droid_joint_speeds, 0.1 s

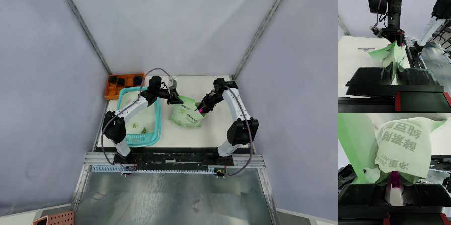R joints 5 95 90 -83 -37 39, 260 -163 232, -2 61 -79, -55 -66 -50, 21. L joints -32 100 80 1 65 8, 302 -59 280, -13 -98 -13, -98 11 16, 10. Camera -162 -7 970, 49 3 -87, 2 -100 -3

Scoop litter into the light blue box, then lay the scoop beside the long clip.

[0.06, -0.03, 0.01, 0.03, 0.00, -1.12, 1.00, 0.00, 0.00, 0.00, 0.00, 0.00, 0.00, 1.00]
